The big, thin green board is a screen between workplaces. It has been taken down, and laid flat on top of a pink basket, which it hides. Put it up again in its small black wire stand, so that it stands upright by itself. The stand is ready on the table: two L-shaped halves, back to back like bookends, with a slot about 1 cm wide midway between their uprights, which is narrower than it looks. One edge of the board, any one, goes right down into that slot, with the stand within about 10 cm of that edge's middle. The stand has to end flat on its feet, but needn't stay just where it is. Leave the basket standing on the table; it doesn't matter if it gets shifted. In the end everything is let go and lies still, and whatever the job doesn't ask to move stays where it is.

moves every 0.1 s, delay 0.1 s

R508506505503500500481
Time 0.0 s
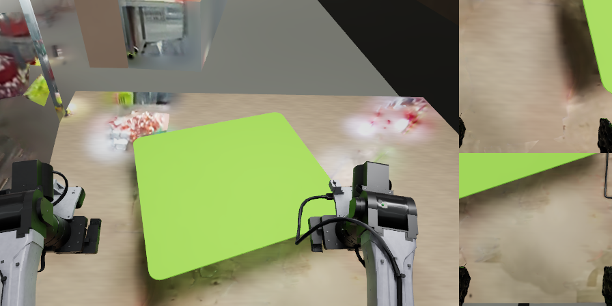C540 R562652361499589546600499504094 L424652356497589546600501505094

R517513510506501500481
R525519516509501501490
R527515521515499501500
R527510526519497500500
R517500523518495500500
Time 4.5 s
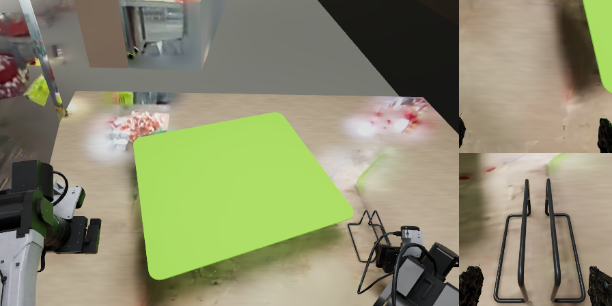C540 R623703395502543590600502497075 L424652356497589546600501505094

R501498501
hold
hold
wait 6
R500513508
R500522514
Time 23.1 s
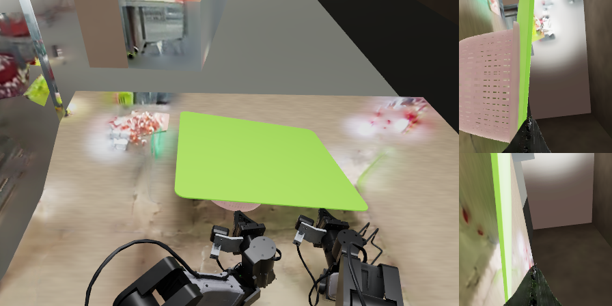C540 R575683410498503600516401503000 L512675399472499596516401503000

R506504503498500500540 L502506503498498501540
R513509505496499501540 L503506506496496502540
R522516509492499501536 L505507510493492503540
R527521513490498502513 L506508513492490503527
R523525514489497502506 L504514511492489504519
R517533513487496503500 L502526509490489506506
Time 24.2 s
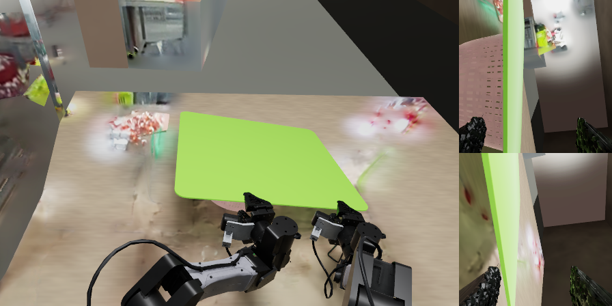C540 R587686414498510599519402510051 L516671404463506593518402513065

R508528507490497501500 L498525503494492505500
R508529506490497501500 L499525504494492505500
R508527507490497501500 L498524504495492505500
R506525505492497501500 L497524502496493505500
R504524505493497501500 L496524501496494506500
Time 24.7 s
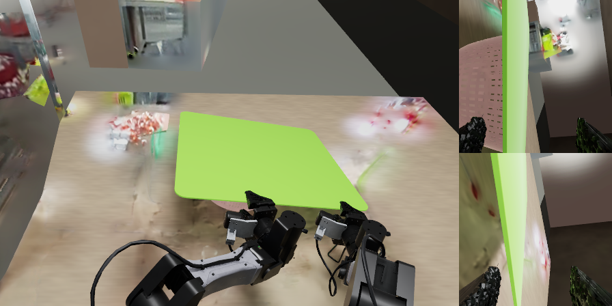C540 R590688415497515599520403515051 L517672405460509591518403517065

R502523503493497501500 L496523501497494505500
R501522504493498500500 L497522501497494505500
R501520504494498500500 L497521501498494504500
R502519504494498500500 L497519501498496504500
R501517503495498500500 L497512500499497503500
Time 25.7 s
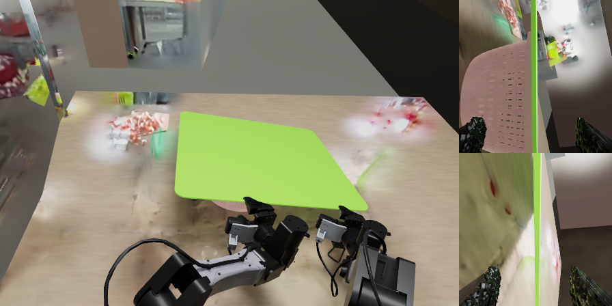C540 R590694416495521598520404522051 L516678405454509589522405521065

R499501510 L496501513
R497503520 L491502526500501499500
R495505528 L487503537
R493506530 L488502541501503497500
R492506526 L494500536501505497500
R495506522 L501498529501506497500
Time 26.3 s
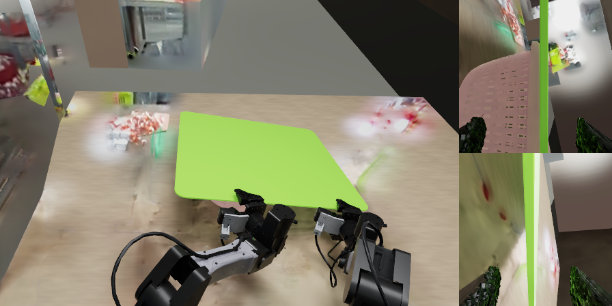C540 R590695424493520598519404521051 L509680416450509586521405522065

R498505514499503501500 L506496520501506498500
R499505510499503501500 L508496514501506498500
R499504506499503501500 L508497509501506498500
R499503505499503501500 L508497507501505498500
R498502503499503501460 L507497506501505498460
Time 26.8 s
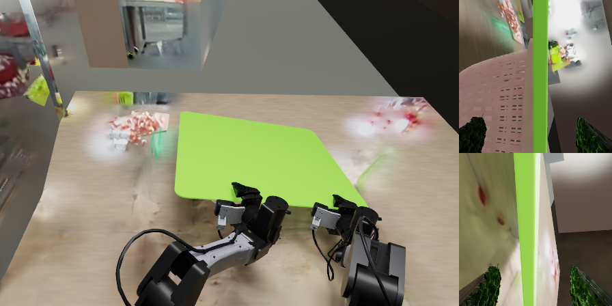C540 R590696429493520598518404521051 L508680422452510587521405522065

R498502502499503501460 L507497505501504498460
R498502502500502501468 L507497504501504498460
R498502502500502501488 L507497504501504498474
R499501501 L506498503501504499485
R499503500 L504503501499503501500
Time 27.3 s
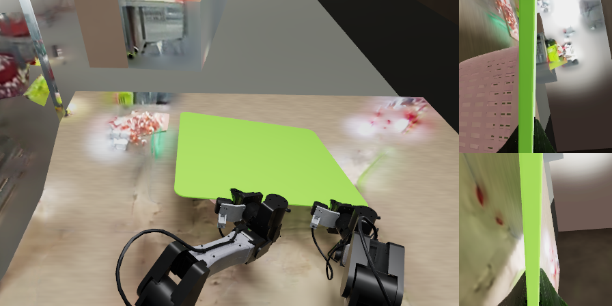C540 R590696430494520598519404521004 L509679423453509588519404520004

R499503500 L504502501
R499504500 L504503500
R500497499 L503496499
R499491499 L502489499
R496482495499502503496 L499475500499503503497
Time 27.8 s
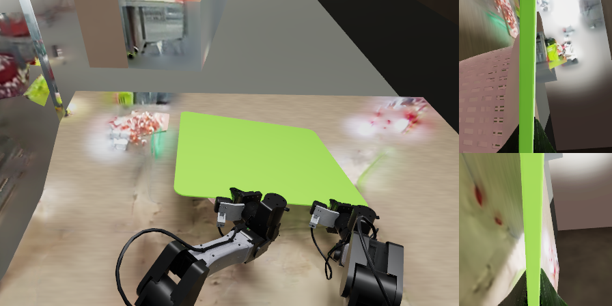C540 R589696430495520598519404520004 L509679424454509588519404520004

R492475491498504506496 L496461502498505505497
R489472488498505508496 L494453502498506508497
R488473485498506509496 L494449501498507509497
R489475484499506509496 L496451498499506509497
R491478485500505508496 L498457496499505508497
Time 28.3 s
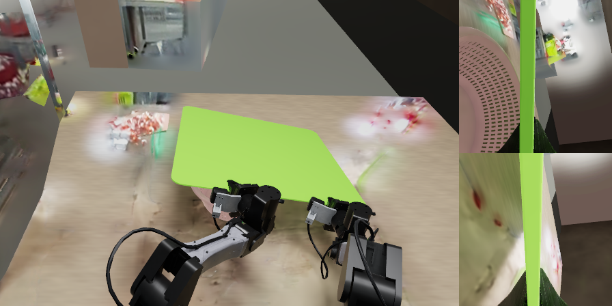C540 R587692429499522598523405521004 L507672426457509590524405520004

R492480487500504507496 L499463495499505507497
R493481488501503506496 L499466494500504506497
R493481488501503506496 L499468494500504506497
R494481488501502506496 L499469493500503505497
R494481488501502505496 L499469493500503505497
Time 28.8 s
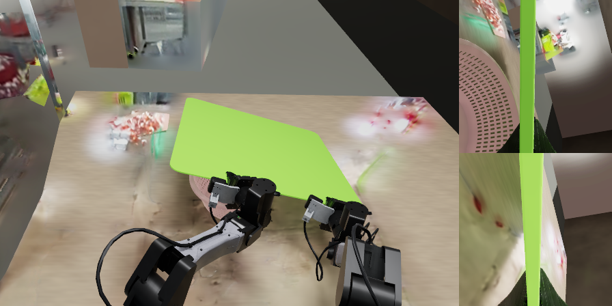C540 R585691427502522597529407521004 L506666428460507592530407520004

R494481488501502505496 L498470493500503505497
R494482489501502504496 L499472493500503504497
R495482490501501504496 L499475493500502503497
R496483491501501503496 L499478492500502503497
R497484492501501503496 L500479492
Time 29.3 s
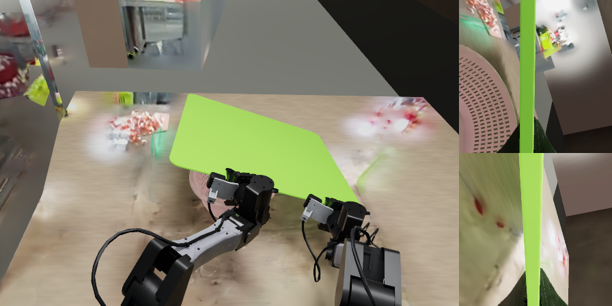C540 R584690426503522597532407520004 L505664428462506592532407519004

R497484492 L500479492
R497484492 L500479491
R498484493 L500481492
R499487496 L501487494
R501490499 L502493496
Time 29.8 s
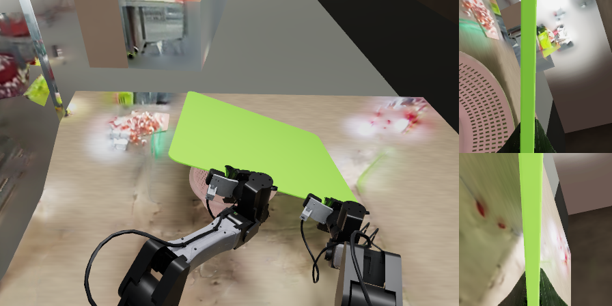C540 R582688424503523597534408521004 L505660427463505593535408519004

R502493500 L502497497
R502493501 L502498498
R502493501 L502498498
R502494501 L502499498
R502494501 L502499498
R501494501 L502499498
R501494501 L502499499
R501494501 L502499499
R501494501 L502499499
R500494502 L502499499
R500495502
R500495501
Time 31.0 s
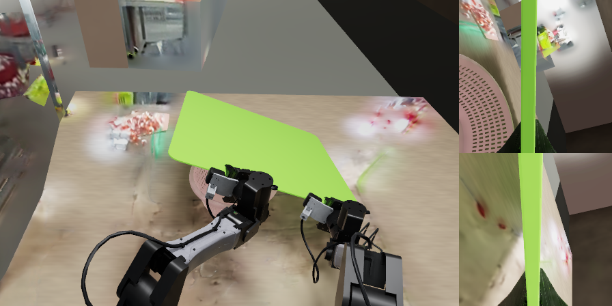C540 R582687424503524597535409521004 L505659426463505593535408519004

R501495501
R501495501
R500495501
R500495502
R500495502
R501495501
R500495501
R497493497502501501496 L499491500500502501496
R495491492502503503496 L498483499500503503496
R491488483502505508496 L498469498500506507496
R486485476501508511496 L497458497500508511496
R481484472501509514496 L497451495500510513496
R479485470502509515496 L498450493501510514496
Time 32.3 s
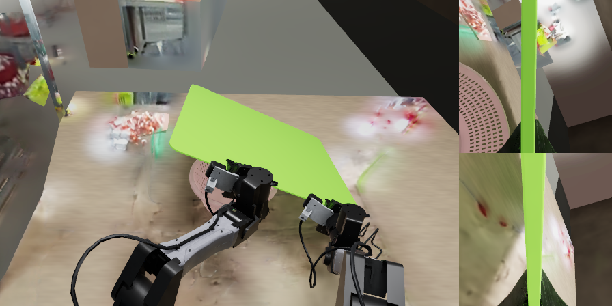C540 R580684418506523597542411519004 L505651424467503594542411518004

R481489474501508513496 L499458495501509513497
R483493474501508514496 L503462494501510514497
R483495473501509514496 L505463493501510515497
R485496475501508514496 L507467493501509514497
R486494474501508514496 L510464490501509514497
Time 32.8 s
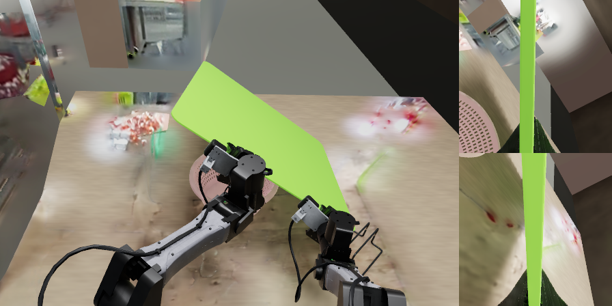C540 R573679407513522597557419511004 L506633420477497597558419511004

R486493473502509514496 L513462488502510515497
R489495475502508514496 L514467490502509514497
R490494474503509514496 L519465488503510515497
R491493474503510515496 L522463487503511516497
R492495478503509514496 L521469490502510514497
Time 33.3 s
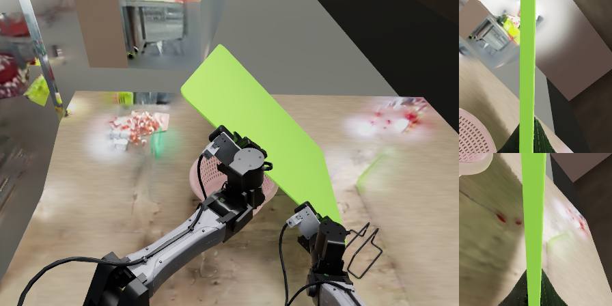C540 R567677397518522596570429504004 L509620414486491599570429504004

R493494478503510514496 L524469488503510515497
R494495477504510514496 L528470487503511515497
R495497480503510513496 L526475489503510514497
R498496480504511513496 L530475487503511514497
R498495481505511513496 L532475486504512514497
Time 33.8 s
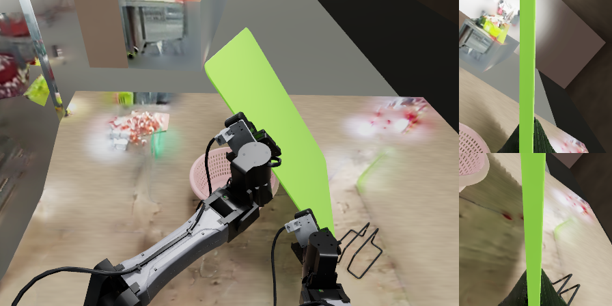C540 R563674388524522594581441493004 L517609408498486599581442493004

R500497483504510511496 L530479488503511513497
R503497482505511511496 L533481484505512512497
R503498482506512511496 L534483481506512512497
R503500483506512510496 L533486482506512512497
R505496483508512510496 L534483477508512511497
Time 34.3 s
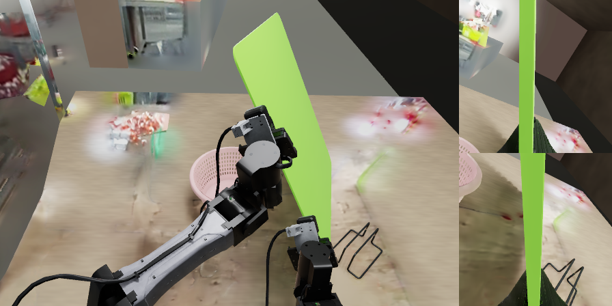C540 R561673381531520593587454482004 L527600400511481598587454482004

R507491483510513509496 L534479472509513511497
R507490485510513508496 L532480472510513510497
R508490485511514507496 L532480470510513510497
R508490485511514507496 L532482468511514510497
R509493487510513506496 L530487471510513509497
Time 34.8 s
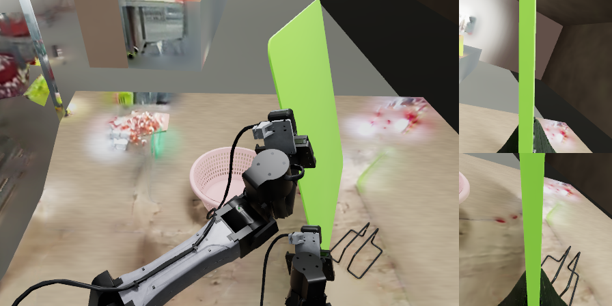C540 R560671375540514591588466467004 L537593390525473593588466467004

R510493486510514506496 L531488469511514508497
R511493487511515506496 L532489467511514509497
R510495488510513505496 L528493472510513508497
R511495488510515505496 L530494471510514508497
R512496488510516506496 L531496470511515508497
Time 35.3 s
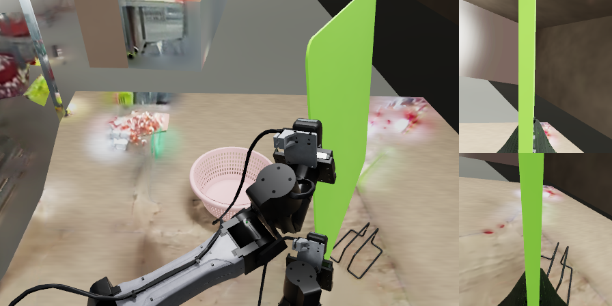C540 R562669370551507586585479451004 L546588377540465584585479451004

R510497492508513505496 L525498478508512507497
R510499494508514505496 L526502481508513508497
R509502495507513504496 L525505484507512508497
R509503496506513504496 L524507486506512508497
R507504496504509503496 L517508493504508506497
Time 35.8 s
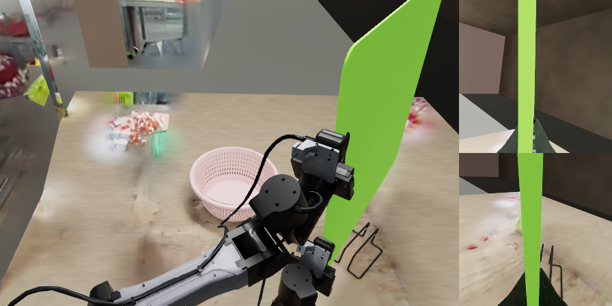C540 R565666366564501577577491436004 L555585365555458572576491436004

R506506498502508502496 L515511497503507505497
R505508499502507502496 L514513500502506505497
R504510501501506502496 L513515503501505505497
R503509501501505501496 L511514505501504505497
R502511501500503500496 L508517508500502504497
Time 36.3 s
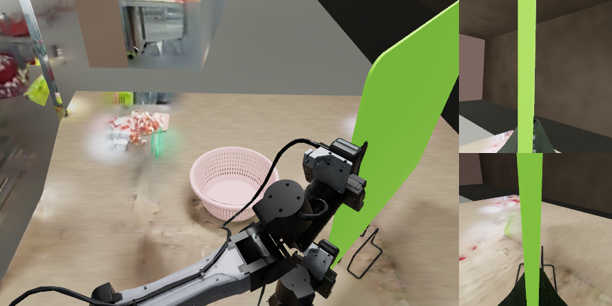C540 R567666365571499570570498429004 L560584360564457563570498428004

R500514502 L505520511499501503497
R499517502 L503522514498499502497
R498517503 L501522515498499502497
R498514503497499499496 L500520515498499502497
R498511503497499499496 L500516515498498502497
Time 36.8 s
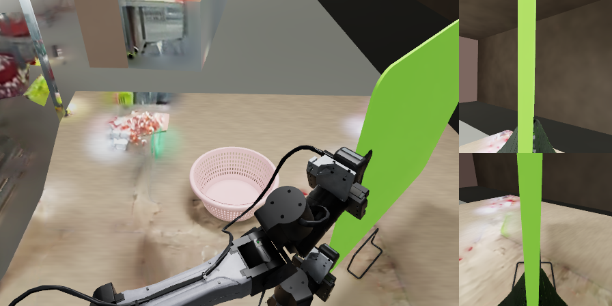C540 R568669364573499568568500427004 L562587358567457561568500426004

R498508503497499498496 L499513515498498501497
R498507504497499498496 L499513515498498502497
R498507504497499498496 L499513515498498502497
R498507504497499498496 L500513515498498502497
R498507503497499498496 L500512514498498501497
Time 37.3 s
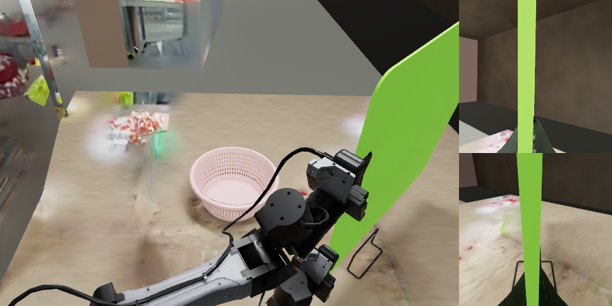C540 R568670365573499568568501427004 L562588358567457561567501426004

R499505502497499498496 L500511512
R499504501497499498496 L500509511
R499503501 L501507509
L501506507
L502506506
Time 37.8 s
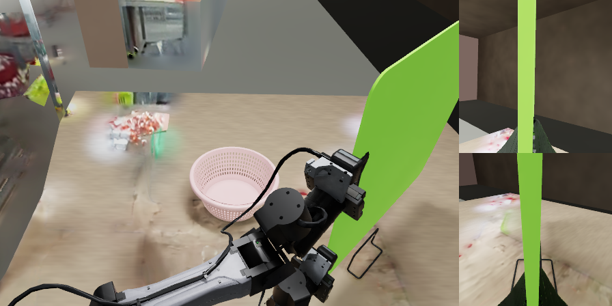C540 R568671365573499568568499427004 L562589359567457561568500426004

L502506505
L503505504
L503505503
L503505503
L503505503
L503505502
L503505502
L503504502
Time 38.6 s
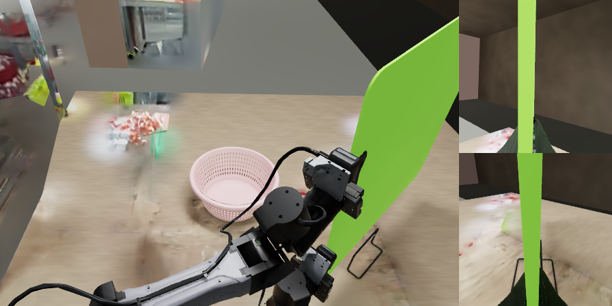C540 R568672365573499569569499427004 L561590360566457562568499427004

L504504501
L503504501
L503504500
L503503500
L503503500
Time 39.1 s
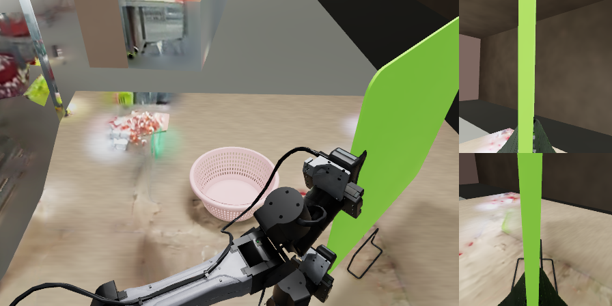C540 R568672365573499569569498427004 L562590361566457562568499427004

L502503500
L502503500
L502503500
L502503500
L502503500
L502503500
L502503500
L502502500
L502502500
L502502500
L501501499
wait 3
R499505501 L500507500
R499510501 L499512501
R498514502 L499516502
R499511500 L498514501
R500507499 L497509499
R501504498 L497507498
R501505498 L497507497
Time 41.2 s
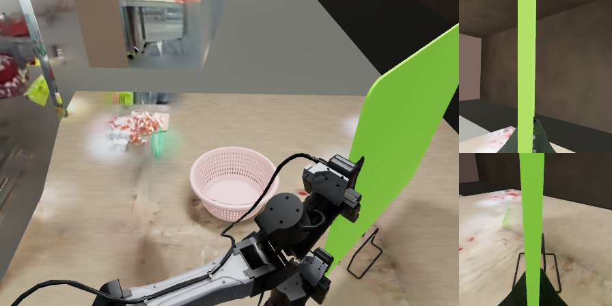C540 R567676366572501569569499428004 L562594362565457562569499427004

R501505498 L497508497
R501504498 L497507497
R501504498 L496507497
R501503498 L496506497
R501503498 L496506497
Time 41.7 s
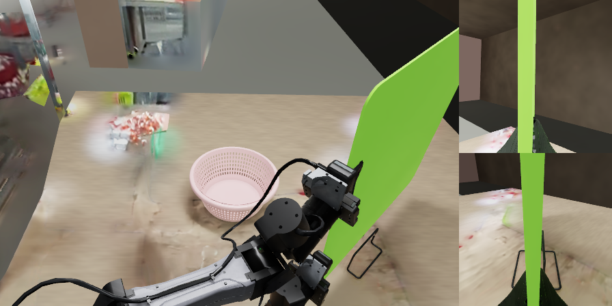C540 R567679366573501569569499427004 L562597362565457562569500427004

R501501498 L496504497
R501500498 L496503497
R501499498 L496502497
R501499498 L496502497
R501498498 L497501498
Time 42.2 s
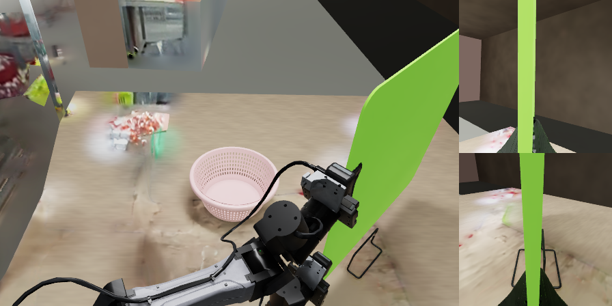C540 R567680366573501569569499427004 L562598362565456562569500427004

R501498498 L497501498
R501498498 L497501498
R501499498 L498502498
L499502499
L500503499498501502497
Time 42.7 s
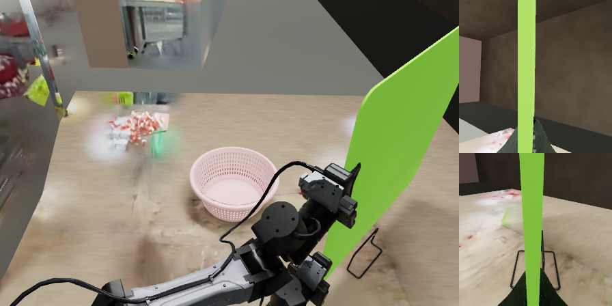C540 R567679366573500569569498427004 L561597361565455562569499427004

L501503500498501502497
L501503500498501503497
L501503500498501503497
L501503500498501502497
L501503501
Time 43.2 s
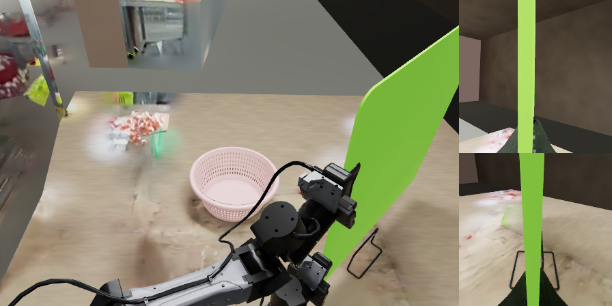C540 R567679366573499569569498427004 L561597361565456562568499427004

L501503501
L501502501
L501502500
L502502500
R499501502 L501503501
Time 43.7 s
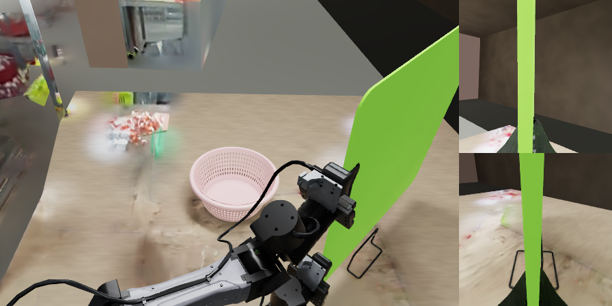C540 R567680366573499569568498427004 L561598361566457562568499427004

R498502502 L501504501
R498504502 L500506501
R498505502 L500507500
R500506501 L501508499
R500506500 L502508498
R500503500 L502505498
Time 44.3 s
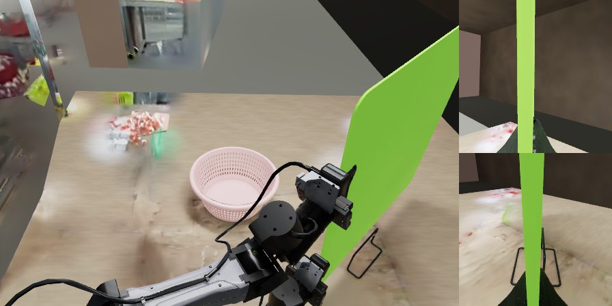C540 R567682366572500569569497428004 L560600362566459563568499427004

L502503498
L502501498
L502500498
L502500498
L502500498
L502500497
L502500498
L502501498
L502501498
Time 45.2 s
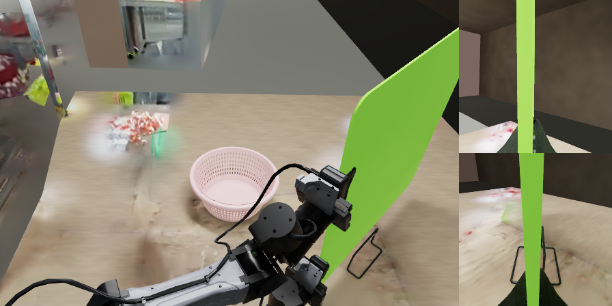C540 R567683366573500569569497427004 L560601362566459563568499427004

L502501498
L503501498
L503501498
L503501498
R500502500 L503504498
R500505500 L503506498
R500510500 L502512499
